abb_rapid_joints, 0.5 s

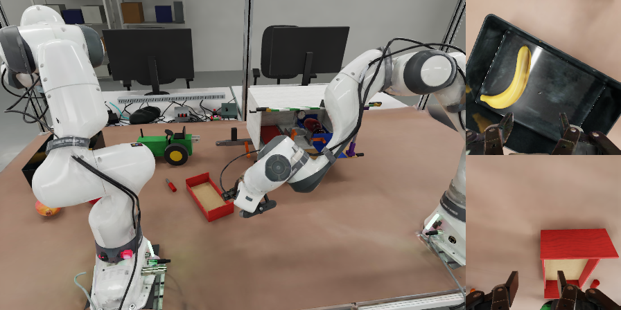R joints 58 43 29 -97 -83 126 -64, 204 184 80, 63 24 -74, -38 92 -2, 50. L joints 24 27 6 -92 -3 122 91, 592 874 189, 1 1 -100, -86 -52 -1, 59. Camera -546 287 723, 84 -11 -53, -13 -99 1
T_ROB_R: MoveAbsJ [57.9,43.2,28.5,-96.7,-83.4,126.3,-63.8], vmax, fine, tool0;
T_ROB_R: g_MoveTo 50.3;
T_ROB_L: MoveAbsJ [23.6,27.5,6.5,-92.1,-3.4,122.5,91.5], vmax, fine, tool0;
T_ROB_L: g_MoveTo 59.4;

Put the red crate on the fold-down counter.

T_ROB_R: MoveAbsJ [57.4,43.5,28.5,-96.0,-83.6,127.7,-64.7], vmax, fine, tool0;
T_ROB_R: g_MoveTo 50.4;
T_ROB_L: g_MoveTo 59.6;
